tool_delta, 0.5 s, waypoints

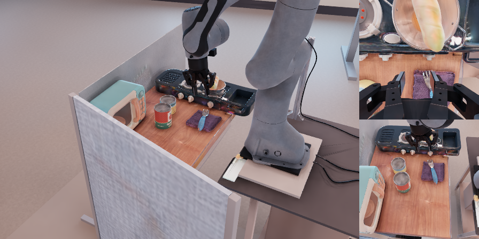R 84 775 1273, 12 99 -7, 88 -14 -46, 40. Camera 864, 0 58 81, 100 0 0

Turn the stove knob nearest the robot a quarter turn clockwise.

R505497520500500502500
